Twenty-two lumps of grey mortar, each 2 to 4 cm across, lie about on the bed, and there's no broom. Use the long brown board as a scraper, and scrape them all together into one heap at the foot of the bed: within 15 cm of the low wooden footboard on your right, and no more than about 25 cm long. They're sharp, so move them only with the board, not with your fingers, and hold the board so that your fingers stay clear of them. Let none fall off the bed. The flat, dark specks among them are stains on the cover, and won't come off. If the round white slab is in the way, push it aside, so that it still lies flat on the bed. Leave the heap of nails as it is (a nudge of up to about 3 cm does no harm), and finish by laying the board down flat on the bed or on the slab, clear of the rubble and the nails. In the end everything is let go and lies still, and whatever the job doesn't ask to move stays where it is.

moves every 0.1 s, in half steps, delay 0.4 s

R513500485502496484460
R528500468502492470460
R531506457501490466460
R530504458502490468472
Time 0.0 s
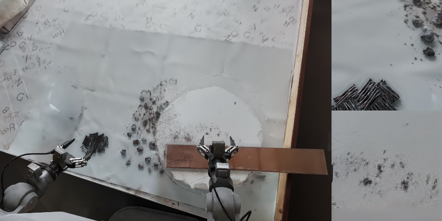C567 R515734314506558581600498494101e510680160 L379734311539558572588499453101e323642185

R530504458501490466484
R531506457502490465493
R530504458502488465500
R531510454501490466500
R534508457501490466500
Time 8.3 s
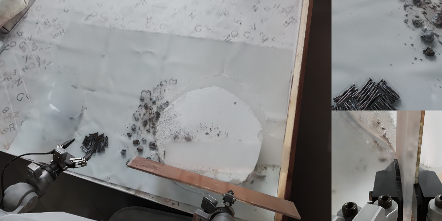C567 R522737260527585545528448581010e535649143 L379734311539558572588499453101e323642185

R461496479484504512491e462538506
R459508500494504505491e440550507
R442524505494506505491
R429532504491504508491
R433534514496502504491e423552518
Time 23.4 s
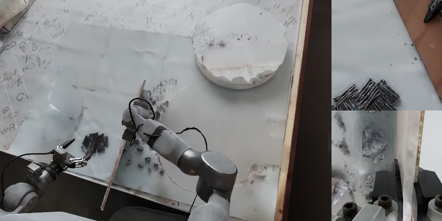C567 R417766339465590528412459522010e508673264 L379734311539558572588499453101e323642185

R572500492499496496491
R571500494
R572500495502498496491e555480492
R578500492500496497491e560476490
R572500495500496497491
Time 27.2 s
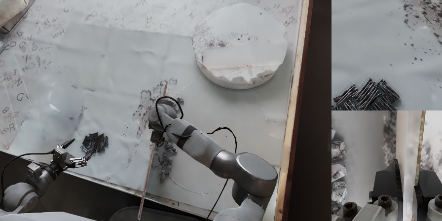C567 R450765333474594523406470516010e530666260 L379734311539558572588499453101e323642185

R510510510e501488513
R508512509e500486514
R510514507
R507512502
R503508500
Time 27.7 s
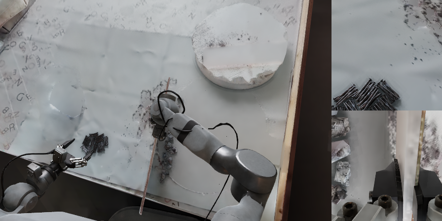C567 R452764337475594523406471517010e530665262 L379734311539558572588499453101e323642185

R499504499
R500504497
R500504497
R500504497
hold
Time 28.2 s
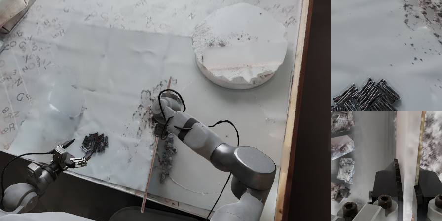C567 R453766339475594523406471517010e530663264 L379734311539558572588499453101e323642185

hold
R501504499
R501508499
R501506499
R501504499
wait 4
R501500499
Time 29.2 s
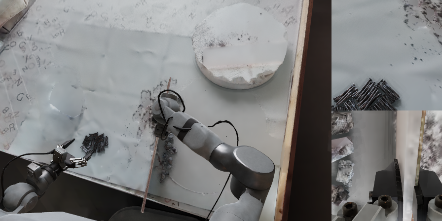C567 R453766339475594523406471517010e530664264 L379734311539558572588499453101e323642185

R501498499
R509498497
R513498496
R527498497
R536498494e528482498
R557498490e543476490
R575498487
R560498490
R558500489
R564498486
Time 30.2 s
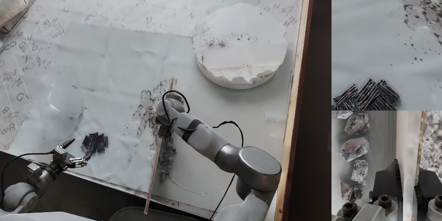C567 R458766337475594523406471517010e534662263 L379734311539558572588499453101e323642185

R561500489
R563500491e534474490
R565498488e537468487
R565498491
R565500491
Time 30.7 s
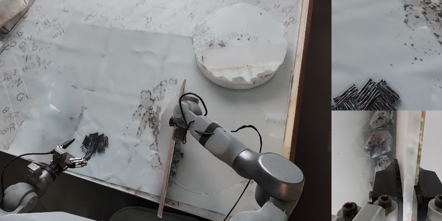C567 R473766334475594523406471517010e544658258 L379734311539558572588499453101e323642185

R565500488
R563500491
R567500489
R570498486e530466488
R564500489e526466495
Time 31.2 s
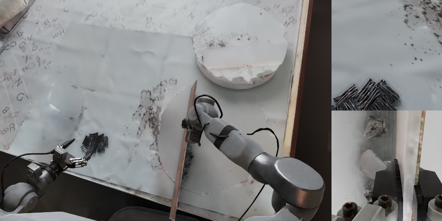C567 R486766331474594523406470516010e551653254 L379734311539558572588499453101e323642185

R567500489
R568500488
R567500489
R568500491
R574500488e520470489
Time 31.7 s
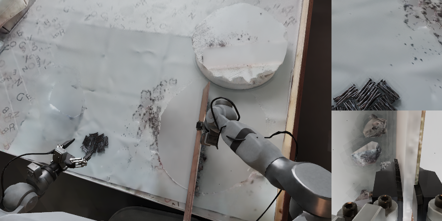C567 R500766328474594523406470516010e558647249 L379734311539558572588499453101e323642185

R568500491e517468495
R574500491
R574500488
R568500488
R570500489
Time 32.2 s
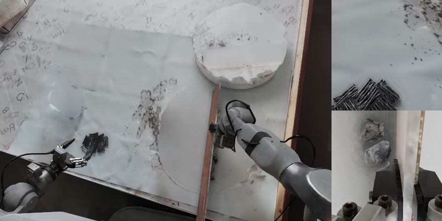C567 R513766325474594523406470516010e563642245 L379734311539558572588499453101e323642185

R573500487e513472493
R568500488e511472500
R577500488497502494491
R577500485
R571502488
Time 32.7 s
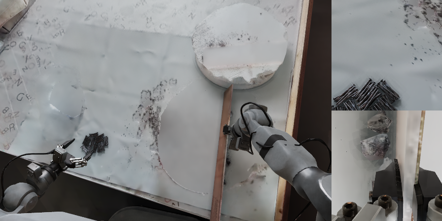C567 R526766323474594523406470516010e566638242 L379734311539558572588499453101e323642185

R573500487500504497491
R577500485500504497491
R573500487499506496491e507476499
R573500487500506497491e506476503
R578502484500504497491
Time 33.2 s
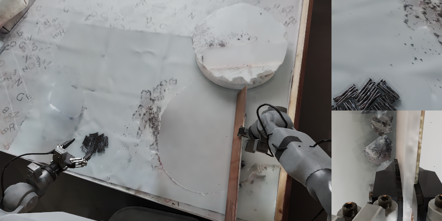C567 R540766320474594522406470516010e569634241 L379734311539558572588499453101e323642185

R571500485499504496491
R578500484500506494491
R580500483500506497491
R570502484500506497491e501488504
R554502487e498486510
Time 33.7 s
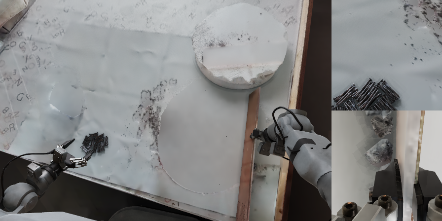C567 R554766317474594523407470519010e570630240 L379734311539558572588499453101e323642185

R543500490
R527494494497502494491
R510488496497504494491
R470460503499504493491
R436432511497504491491
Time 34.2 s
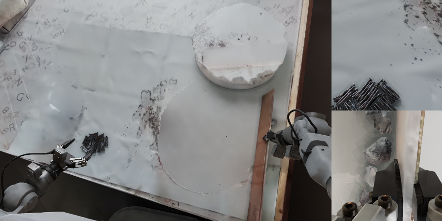C567 R566766315475594524407470521010e571628240 L379734311539558572588499453101e323642185

R403412523499504493491e515442486
R392408525500502494491e509444497
R433442514
R472476505
hold
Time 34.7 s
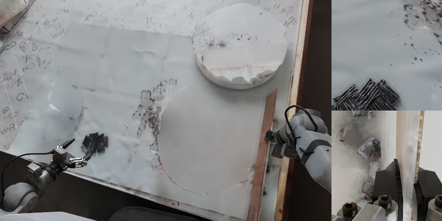C567 R563758314485597521406480527010e573623237 L379734311539558572588499453101e323642185

hold
R498496504
R498496504
R498496504
R500498503
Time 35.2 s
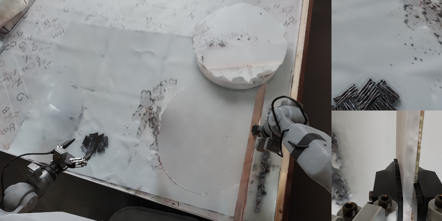C567 R553750315487597521405482527010e574617236 L379734311539558572588499453101e323642185

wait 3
R487500515500518500491
R475500529501534501491
R462502536503534503491
R465504533501534501491
R468504530501536501491
R464502531501536501491
R465504530500536503491
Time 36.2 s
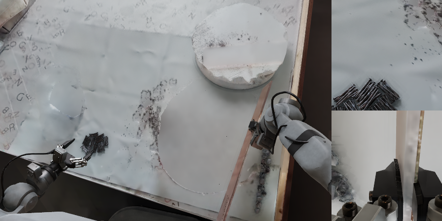C567 R550749320490597524411481542010e573618238 L379734311539558572588499453101e323642185

R464504534501536504491
R471502536501536501491
R475502537501536501491
R480504549503536503491
R490504559503536500491
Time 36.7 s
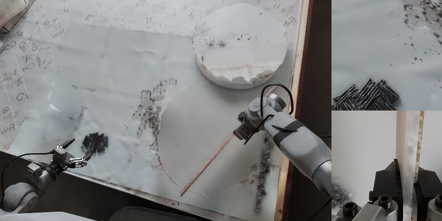C567 R542749329497596528431478569010e570621244 L379734311539558572588499453101e323642185

R501504568503536500491
R503504574504538502491e462536541
R509504544503524500491e477526522
R504506543501522501491
R507506557501532501491
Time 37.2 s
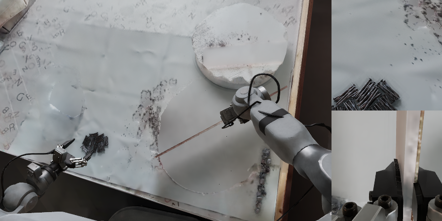C567 R538750341506595529458476587010e564626253 L379734311539558572588499453101e323642185

R500500550503522500491
R504504545501522499491
R511512553500532500491
R509522565503538500491
R520534553503538500491
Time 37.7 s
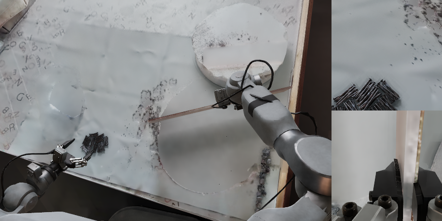C567 R538750356512595529481473594010e556633262 L379734311539558572588499453101e323642185

R522530526500524500491
R517532509499510499491
R511534503499504499491
R503538500
R501528499500502500491
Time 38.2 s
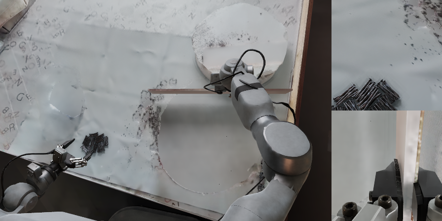C567 R540755368519594526507472596010e543639271 L379734311539558572588499453101e323642185

R503522500
R500520500
R497518500
R497516500
R499516499
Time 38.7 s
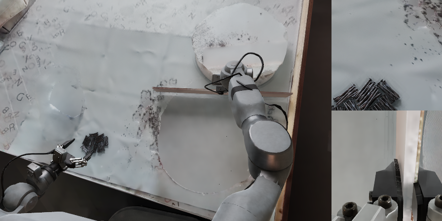C567 R542762369521594525511472595010e537644274 L379734311539558572588499453101e323642185

R497518500
R497514500
R497508497
R497508497
R496508496
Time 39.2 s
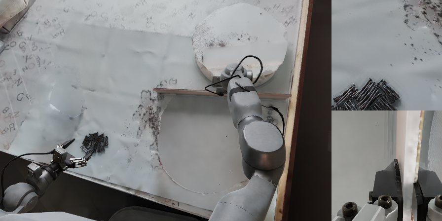C567 R543765370521594525511472595010e534646274 L379734311539558572588499453101e323642185

R496508496
R496508496
R496508496
R496508496
R496508496
R496508496
R496508496
R496508496
R496508496
R496506496
R497502497
R497498497
R496498490
R495498486
R495498474
R491498467
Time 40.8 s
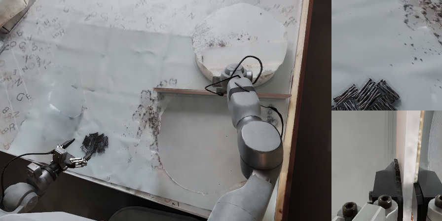C567 R543766370521594526511472595010e534646274 L379734311539558572588499453101e323642185

R487500449497500500491
R479500434
R471502426496496501491
R467502424494496503491
R467502427
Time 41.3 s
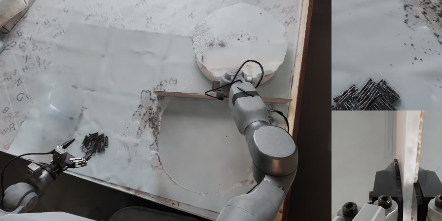C567 R542765364521594525512472595010e541645270 L379734311539558572588499453101e323642185

R470500427
R479502454
R476502454
R478498441
R483502450
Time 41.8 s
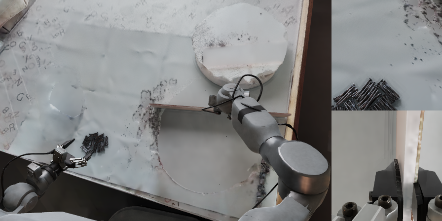C567 R538765346521595523512474596010e552643260 L379734311539558572588499453101e323642185

R479502451e517508468
R475498441
R480502450
R476502451
R479498443
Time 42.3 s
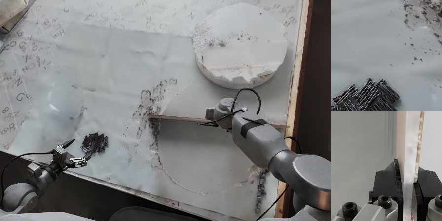C567 R534765334521595523512474596010e559642252 L379734311539558572588499453101e323642185

R482502451
R480502450
R476498440
R480502447e472618380
R476502437499508501491e468600384
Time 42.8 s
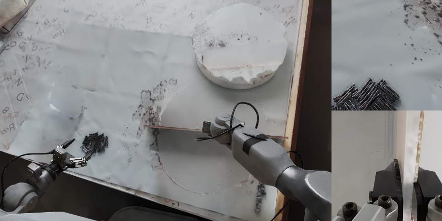C567 R531765322520595523511475596010e563645243 L379734311539558572588499453101e323642185

R478506422498506504491
R476508443497502506491
R475508438496500504491
R475508424e479530429
R478508441
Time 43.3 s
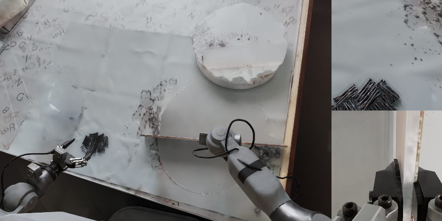C567 R528764312522594524511473596010e560662223 L379734311539558572588499453101e323642185

R480508456494500503491
R487502468e484516468
R488494481e480520467
R486488494501500501491
R488464519508500500491
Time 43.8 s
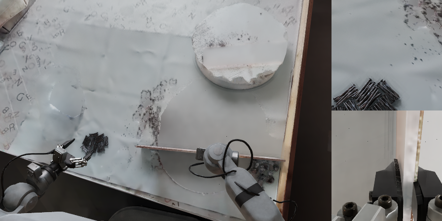C567 R524765299521595523511474596010e557667208 L379734311539558572588499453101e323642185

R492444538514498500491
R493432551518496499491e482516484
R491430555520496498491e472526479
R485462528510500502491
R493486510
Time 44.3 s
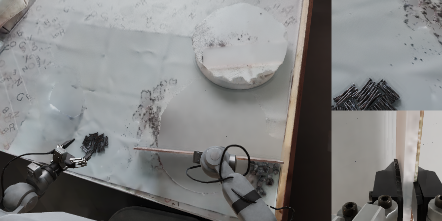C567 R522761298521594526511472595010e554670204 L379734311539558572588499453101e323642185

R499498501
hold
hold
hold
hold
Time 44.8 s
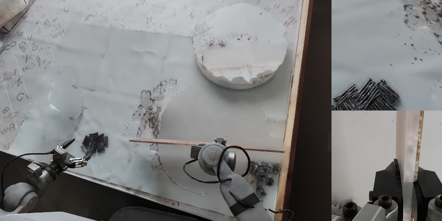C567 R521751306521591535509463592010e551673202 L379734311539558572588499453101e323642185

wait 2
R484502526511498500491
R469504551521496499491
R457510557523496498491e437550488
R472512529513498499491e440546483
R469514529513500502491
R473510547520500498491
R457512557523498498491e427542492
R472514529513498499491e431536485
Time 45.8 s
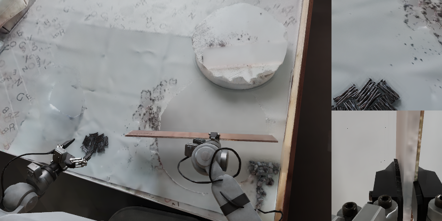C567 R515751316521585547506451587010e544679201 L379734311539558572588499453101e323642185

R474520528510500502491
R476518547516498499491
R459520558518496499491e426530506
R474516533511498498491e435524495
R475522529510500502491
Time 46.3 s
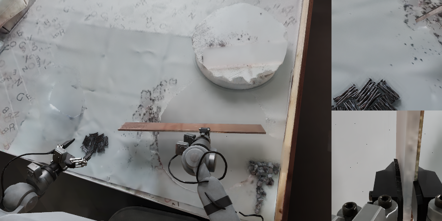C567 R507753327522577560505438578010e529687199 L379734311539558572588499453101e323642185

R475522546516498499491
R460524557518496499491
R472520532510496499491
R475522532508498500491
R470518550516498499491
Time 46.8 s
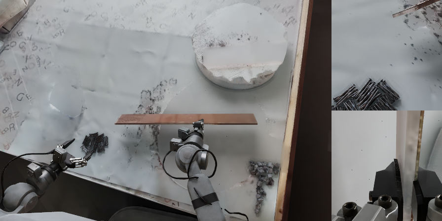C567 R500756339521567571502427569010e517692201 L379734311539558572588499453101e323642185

R456522558517496500491
R474522533510496499491
R481524526508498500491
R482522531510498499491
R478522532508498500491
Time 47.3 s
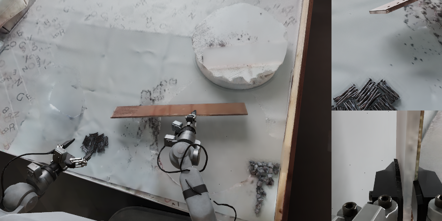C567 R493760351520557580501418558010e509695207 L379734311539558572588499453101e323642185

R485520525508498500491e500498533
R488516517506498500491e509496527
R495516510
R498516507503500500491
R498516507
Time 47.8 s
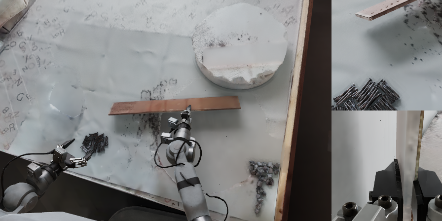C567 R487765359518549585500414550010e503695213 L379734311539558572588499453101e323642185

R498516504503500500491
R501512507e511496517
R500514506e512496519
R500508506
R499504501
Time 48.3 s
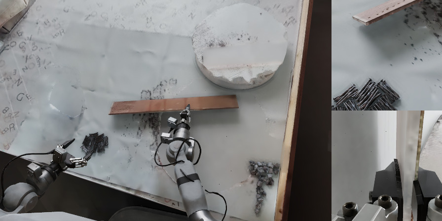C567 R487769361518547586499412548010e503695217 L379734311539558572588499453101e323642185

hold
R496498501
R496498501
R496498501
hold
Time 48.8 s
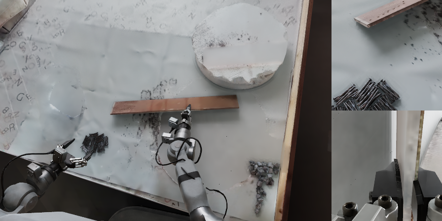C567 R487771362519546587499412547010e504694220 L379734311539558572588499453101e323642185

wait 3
R500500500503500500540
R500500500501500499540
R500504497499500499540
R501502499500500500520
R501500499500500500507
hold
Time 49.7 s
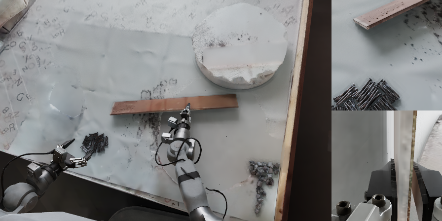C567 R487770363518545587499411546025e504694220 L379734311539558572588499453101e323642185

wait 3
R502500482
R501500466
R499504455
R496502455
R496482452
